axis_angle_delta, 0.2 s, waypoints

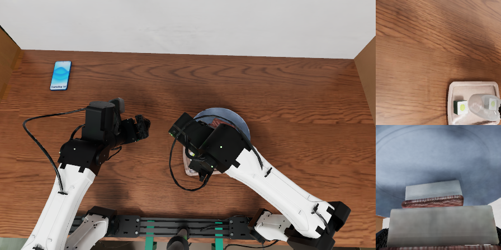R 242 -86 281, 53 -18 -83, 45 89 9, 75. L 287 163 237, 59 -30 -75, 9 -90 43, 95. Camera 1 0 919, 40 0 -92, 2 -100 1

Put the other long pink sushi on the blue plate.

right position: -0.2 -0.4 -1.9; rotation: -0.88 -0.46 0.14 6.8; gripper: 6.5
left position: 0.0 0.0 0.0; rotation: -0.91 0.41 0.10 0.1; gripper: 9.5
